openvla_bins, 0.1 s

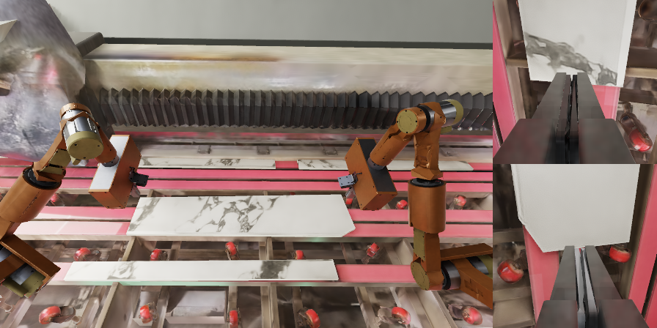R 288 84 650, -2 57 82, -1 -82 57, 0. L -304 79 643, -2 58 82, 1 82 -58, 0. Base. Camera 651, 1 -74 -67

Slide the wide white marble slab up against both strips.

128 128 128 128 128 128 0 128 128 128 128 128 128 0 125 131 128
